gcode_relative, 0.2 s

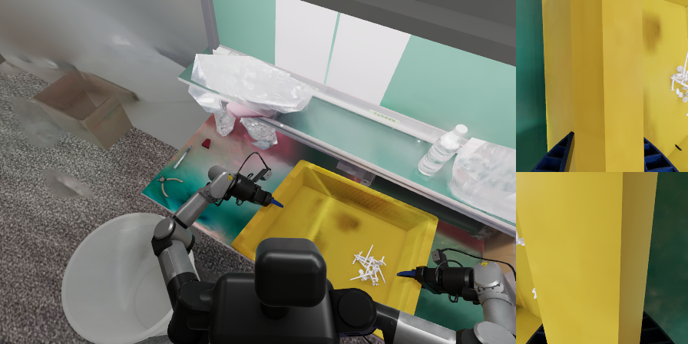R 151 -479 111, 24 50 -83, -35 -76 -55, 40. L 419 -19 136, -9 -75 -65, -44 -56 70, 46. Camera -97 26 1246, 52 3 -85, 3 -100 -1

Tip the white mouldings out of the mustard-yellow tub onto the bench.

T1 G91 G1 X-30.7 Y-12.5 Z18.6 A-2.8 B-5.4 C-0.9 S0.0
T2 G91 G1 X-22.7 Y-16.3 Z22.5 A-2.7 B-5.4 C-1.0 S0.0
